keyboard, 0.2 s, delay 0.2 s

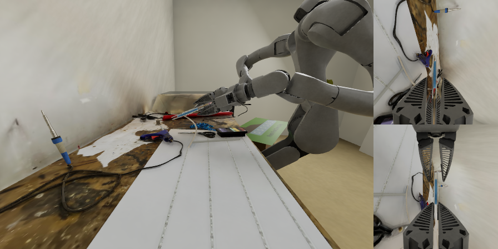R 60 143 803, -87 25 -42, -35 -93 16, 12. L 54 126 703, -72 36 59, -35 -93 15, 45. Camera 327, 0 28 96, 100 1 0

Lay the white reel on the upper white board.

R> x12 L> x45
